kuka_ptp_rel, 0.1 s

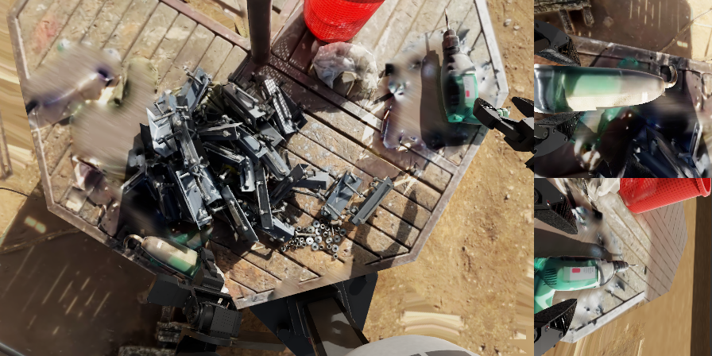R joints 28 -37 -17 -105 -48 25 -6, 419 -494 147, 79 -13 -60, -19 -98 -4, 91. L joints 41 27 -7 -118 71 8 63, 180 348 26, 27 37 -89, 75 -66 -5, 62. Camera 343 116 752, 3 -4 -100, -24 -97 3

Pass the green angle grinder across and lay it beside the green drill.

R: GRIP(92.4)
L: PTP_REL {A1 -2.18, A2 -0.27, A3 -1.21, A4 0.55, A5 -0.62, A6 1.93, A7 4.24}
L: GRIP(21.0)
